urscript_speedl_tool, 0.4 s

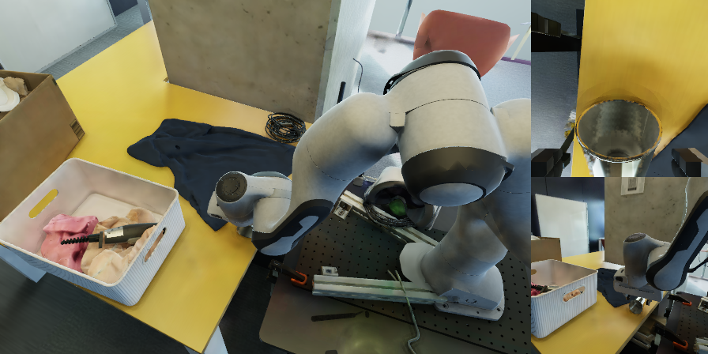R -51 795 505, 7 95 30, -97 0 24, 76. Camera 841, 0 76 65, 100 0 0

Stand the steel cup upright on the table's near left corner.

speedl(in_tool([0.019, 0.000, 0.018, 0.00, -0.67, 0.00]), a=5)
rq_move(0)
